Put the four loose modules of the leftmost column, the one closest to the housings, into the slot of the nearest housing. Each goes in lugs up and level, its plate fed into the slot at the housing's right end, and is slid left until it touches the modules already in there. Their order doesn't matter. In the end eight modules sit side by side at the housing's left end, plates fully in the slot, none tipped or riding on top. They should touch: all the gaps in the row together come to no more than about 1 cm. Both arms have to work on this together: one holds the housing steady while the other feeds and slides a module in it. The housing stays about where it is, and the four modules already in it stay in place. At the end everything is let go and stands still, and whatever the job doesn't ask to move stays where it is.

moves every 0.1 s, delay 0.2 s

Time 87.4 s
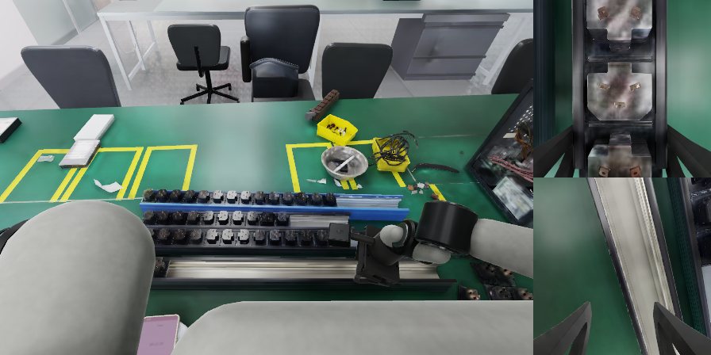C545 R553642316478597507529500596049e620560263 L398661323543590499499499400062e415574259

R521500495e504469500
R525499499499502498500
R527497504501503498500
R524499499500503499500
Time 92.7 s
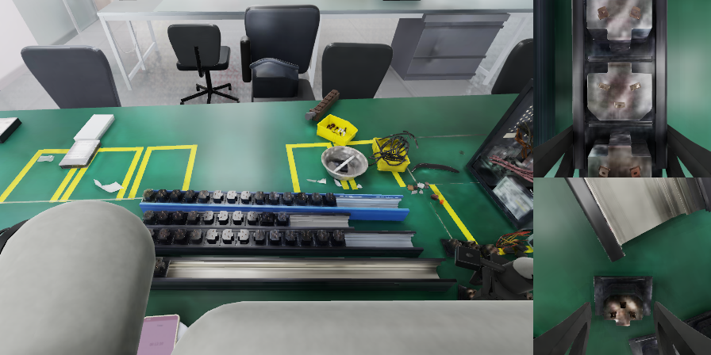C545 R624663311483598510547500588049e624540258 L398661323543590499499499400062e415574259

R501505499
R500505499
R501505499
R501503500
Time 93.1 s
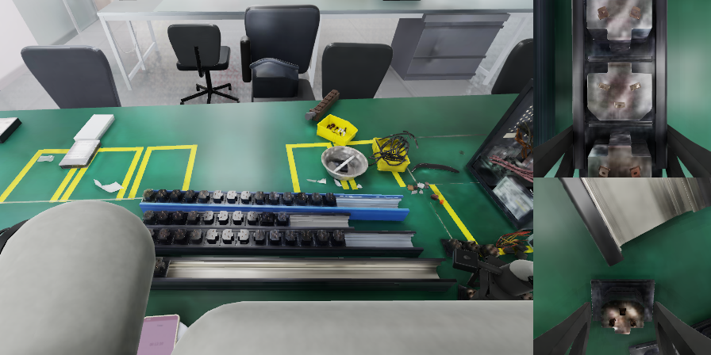C545 R624666311483598509547500588049e624543258 L398661323543590499499499400062e415574259

hold
hold
R502499500
R502499500
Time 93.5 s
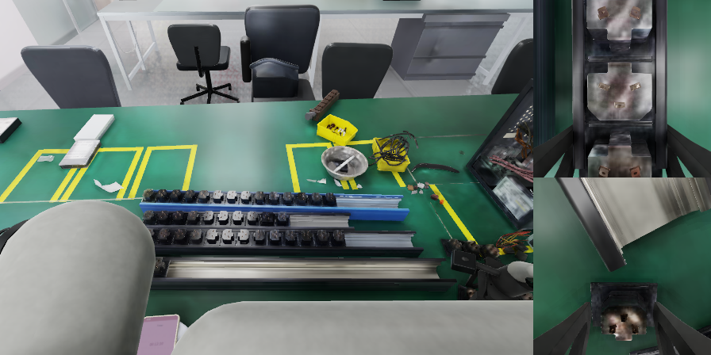C545 R624667311483598509547500588049e624544259 L398661323543590499499499400062e415574259

R502499500
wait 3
R500499500500500500460
R500499500500500500460
R500499500500500500465
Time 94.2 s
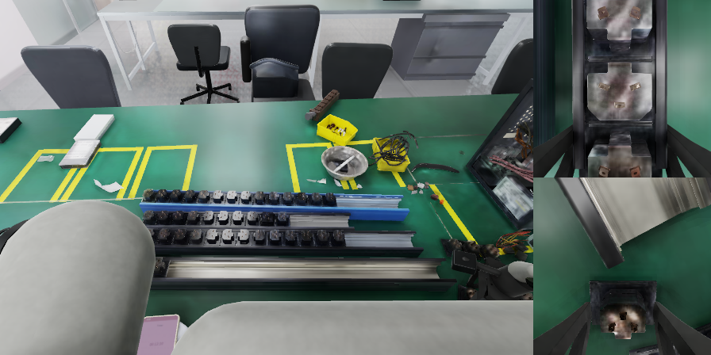C545 R624667311483598509547500588043e624544259 L398661323543590499499499400062e415574259

R500499500500500500470
R500499499500500500470
R500499500500500500470
R500492500
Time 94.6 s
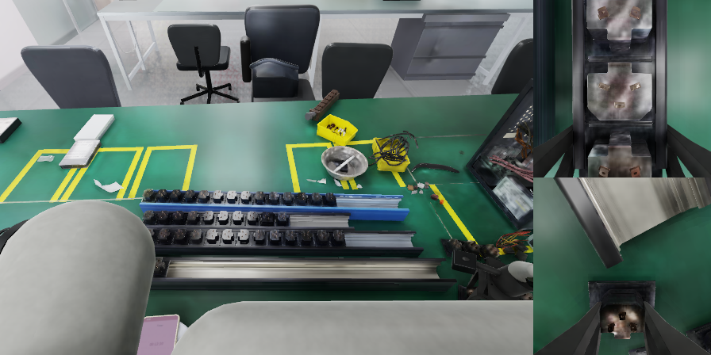C545 R625667311483598509547500588032e624543258 L398661323543590499499499400062e415574259

R500485500
R501475502500498500490
R502467505500496500490
R502475511500492500490
R501487513500488500490
R498495514500486501490
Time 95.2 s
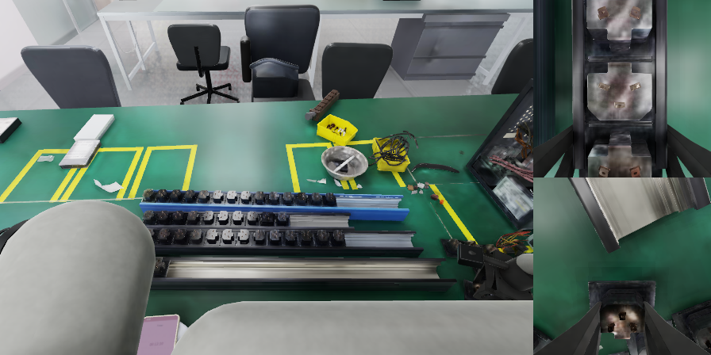C545 R625659312484598509543499590032e624538258 L398661323543590499499499400062e415574259

R497498513500487501490
R498498513500487501490
R497499512499487502490
R497500511499487501490
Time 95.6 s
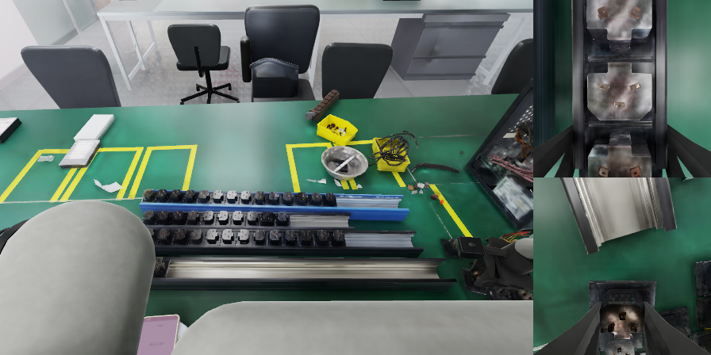C545 R626657318484598507528498596032e624538259 L398661323543590499499499400062e415574259

R497500510500488501490
R496500506499491502490
R496499504499494501490
R494497503499494501490
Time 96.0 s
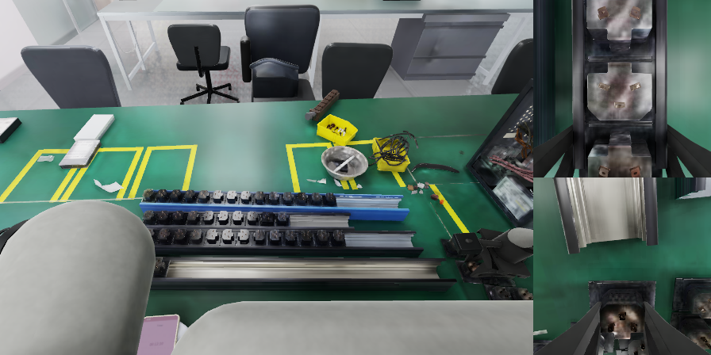C545 R625656323482598504509498600032e624543260 L398661323543590499499499400062e415574259

R491496503499493501490
R492495503500496501490
R492495500
R494495500
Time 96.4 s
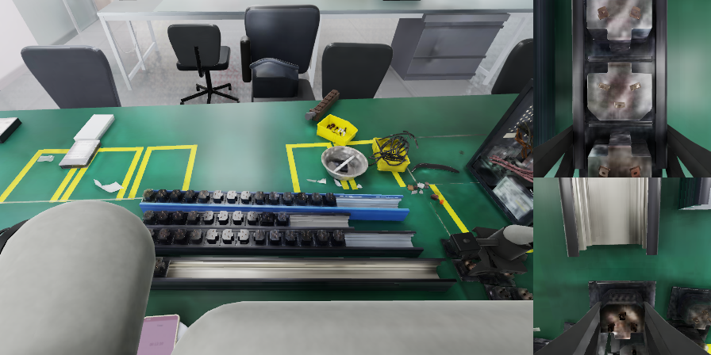C545 R624657324482598501502499600032e623544261 L398661323543590499499499400062e415574259

R497496500
R501496499
R501496499
R501496499
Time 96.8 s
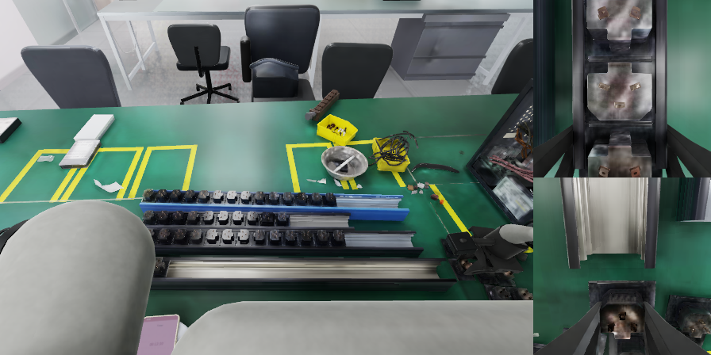C545 R622656325480598501501499600032e623544261 L398661323543590499499499400062e415574259

R501496499
R500497500
R499498500
hold
hold
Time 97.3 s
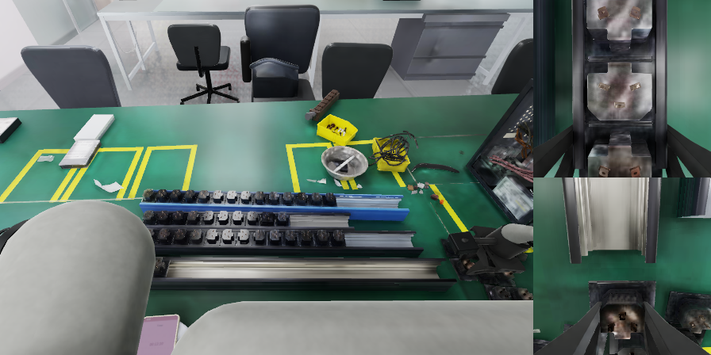C545 R623656324481598501501499600032e623543261 L398661323543590499499499400062e415574259

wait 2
R498498499
R496497499
R495496499
R496496499
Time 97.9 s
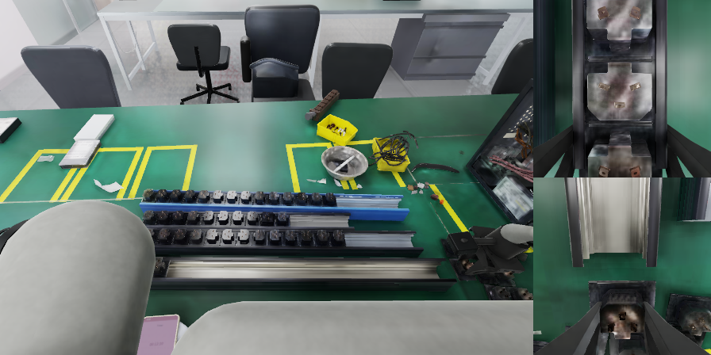C545 R622656324481598501500499600032e624543261 L398661323543590499499499400062e415574259

R497496499
R497497499
R498497500
R499498501
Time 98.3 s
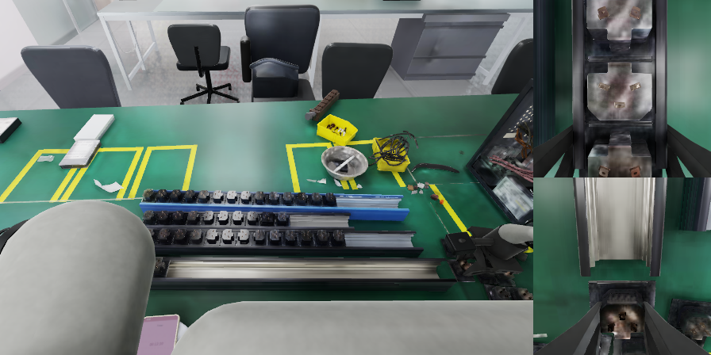C545 R620655323481598500500500600032e624542260 L398661323543590499499499400062e415574259

R501499501
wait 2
R500499501
R499498502
R497498501
R496498501
